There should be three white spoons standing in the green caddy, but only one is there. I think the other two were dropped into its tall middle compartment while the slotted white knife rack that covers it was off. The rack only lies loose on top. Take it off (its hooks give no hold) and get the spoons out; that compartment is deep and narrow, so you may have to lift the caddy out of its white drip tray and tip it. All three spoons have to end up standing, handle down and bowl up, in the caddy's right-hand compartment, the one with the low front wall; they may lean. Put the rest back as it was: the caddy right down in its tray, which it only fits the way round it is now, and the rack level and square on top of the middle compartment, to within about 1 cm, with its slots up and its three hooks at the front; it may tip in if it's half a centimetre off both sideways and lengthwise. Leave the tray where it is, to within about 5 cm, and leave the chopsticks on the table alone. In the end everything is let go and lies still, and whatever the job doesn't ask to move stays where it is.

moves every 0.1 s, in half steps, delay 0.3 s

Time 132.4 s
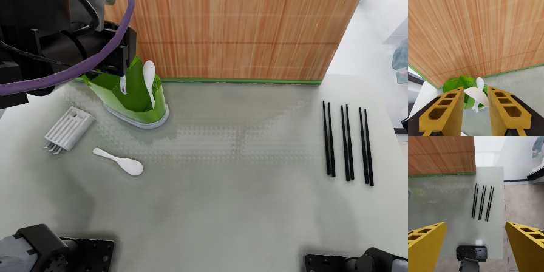C564 R584560299499590543600503494093 L455560327509547588597517481033

L504480522517494490490
L504480522518494492490
L504480522518494492490
L504480522516494492490
L504480522516494492490
L504480522516494492490
L504480522516494492490
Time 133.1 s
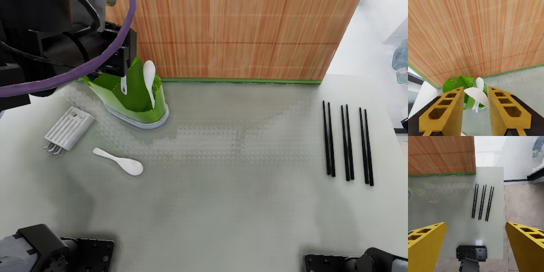C564 R584560299499590543600503494093 L456560328509547588597517481033

L504480522516494492490
L504480522516494492490
L503482521515494491490
L505482520514496491490
L506482517512496492490
L505482515512498492490
L505484515510498493490
L506484513510498493490
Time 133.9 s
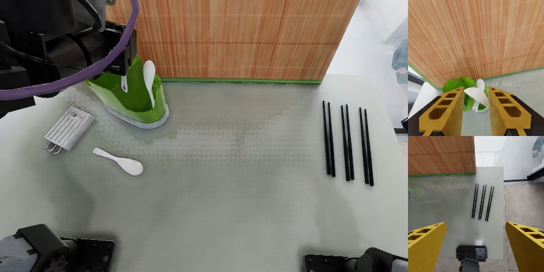C564 R584560299499590543600503494093 L455560329508545589597516483033

L506484513508498494490
L506484513508498494490
L506484513508498494490
L506484513508498494490
L506484513508500494490
L506486513508500494490
L507490510506500495490
